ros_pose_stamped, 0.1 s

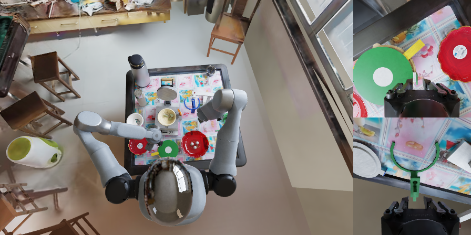R 449 -400 154, 22 -59 -77, 94 35 0, 34. L 277 97 97, 1 1 -100, 51 86 1, 24. Camera 19 -27 1361, 34 -2 -94, -8 -100 0
right_pose: {position: {x: 0.4491, y: -0.4000, z: 0.1538}, orientation: {x: 0.537, y: 0.774, z: -0.193, w: 0.276}}
right_gripper: {position: 0.0339}
left_pose: {position: {x: 0.2775, y: 0.0975, z: 0.0971}, orientation: {x: 0.265, y: 0.964, z: 0.004, w: 0.004}}
left_gripper: {position: 0.0236}

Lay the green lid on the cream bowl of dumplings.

right_pose: {position: {x: 0.4492, y: -0.4000, z: 0.1537}, orientation: {x: 0.537, y: 0.774, z: -0.193, w: 0.276}}
right_gripper: {position: 0.0353}
left_pose: {position: {x: 0.2764, y: 0.0975, z: 0.0953}, orientation: {x: 0.264, y: 0.965, z: 0.002, w: 0.002}}
left_gripper: {position: 0.0240}
